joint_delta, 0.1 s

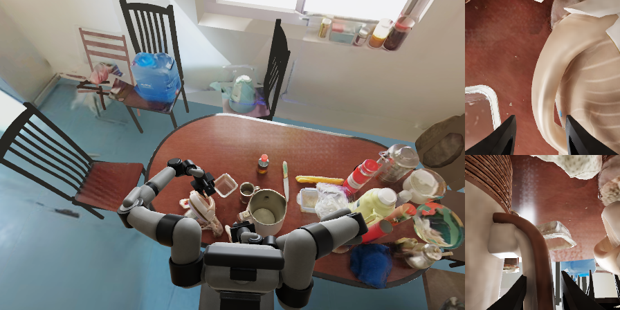R joints -51 45 -117 -133 -117 14 -72, 222 11 149, 64 20 -74, -28 96 2, 24. L joints -40 52 -53 -88 -11 -37 -79, 365 166 126, -36 -28 -89, -58 81 -2, 39. Camera -95 16 1287, 51 3 -86, 6 -100 -1

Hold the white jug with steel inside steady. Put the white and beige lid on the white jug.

R500500500500500500500496 L519492496497464509531501
